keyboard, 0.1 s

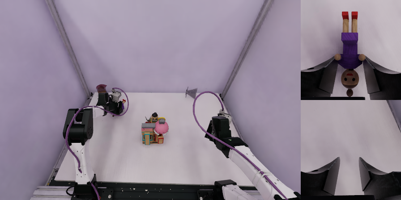R 354 691 404, 33 61 72, 91 0 -42, 42. L -242 780 674, 39 57 73, 88 -1 -47, 54. Camera 825, 0 71 70, 100 1 0

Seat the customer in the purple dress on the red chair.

L> d2 r2 s7 e1 x41
